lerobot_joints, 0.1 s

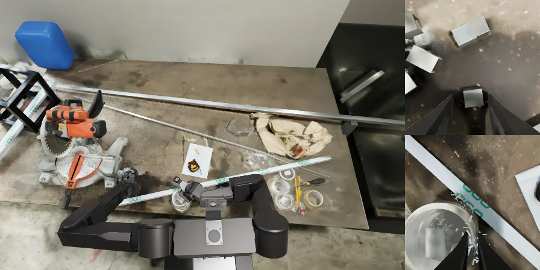R joints -45 6 94 -106 -39 -46 71, 290 126 90, 27 35 -90, 80 -60 1, 11. L joints 22 -69 -61 92 69 5 -30, 353 418 15, 40 -13 -91, -29 -96 0, 44. Camera -134 36 1385, 52 -1 -86, -3 -100 -1
{"right_j1.pos": -44.5, "right_j2.pos": 5.6, "right_j3.pos": 93.5, "right_j4.pos": -105.6, "right_j5.pos": -38.6, "right_j6.pos": -46.5, "right_j7.pos": 71.1, "right_grip.pos": 11, "left_j1.pos": 21.8, "left_j2.pos": -69.3, "left_j3.pos": -61.0, "left_j4.pos": 91.6, "left_j5.pos": 69.4, "left_j6.pos": 5.3, "left_j7.pos": -30.1, "left_grip.pos": 44}

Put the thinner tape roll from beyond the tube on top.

{"right_j1.pos": -44.6, "right_j2.pos": 5.9, "right_j3.pos": 93.2, "right_j4.pos": -105.7, "right_j5.pos": -39.4, "right_j6.pos": -46.2, "right_j7.pos": 71.2, "right_grip.pos": 7, "left_j1.pos": 21.9, "left_j2.pos": -68.9, "left_j3.pos": -61.1, "left_j4.pos": 91.3, "left_j5.pos": 69.1, "left_j6.pos": 5.3, "left_j7.pos": -30.1, "left_grip.pos": 44}
